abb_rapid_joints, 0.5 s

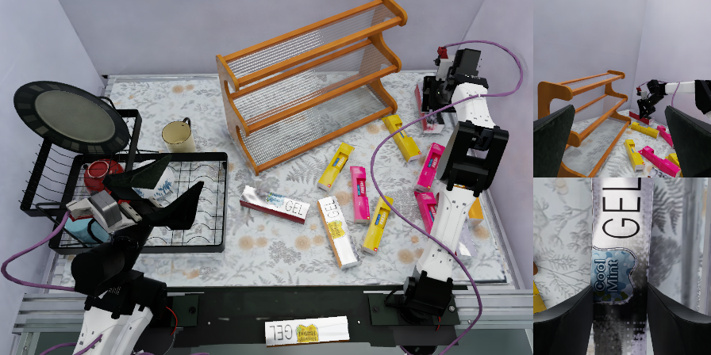R joints -17 142 125 -35 -10 -11, 579 -460 41, 62 -2 -79, -5 -100 -1, 48. L joints -17 9 18 28 18 -23, 168 187 362, 64 -51 58, -69 -71 13, 91. Camera -183 23 941, 50 1 -86, -1 -100 -2
T_ROB_R: MoveAbsJ [-17.0,142.1,124.6,-35.3,-9.6,-10.9], vmax, fine, tool0;
T_ROB_R: g_MoveTo 48.0;
T_ROB_L: MoveAbsJ [-17.4,8.6,18.1,27.8,18.2,-22.6], vmax, fine, tool0;
T_ROB_L: g_MoveTo 90.8;

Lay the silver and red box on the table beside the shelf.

T_ROB_R: MoveAbsJ [-17.2,142.9,122.2,-28.8,-11.3,-12.2], vmax, fine, tool0;
T_ROB_R: g_MoveTo 39.8;
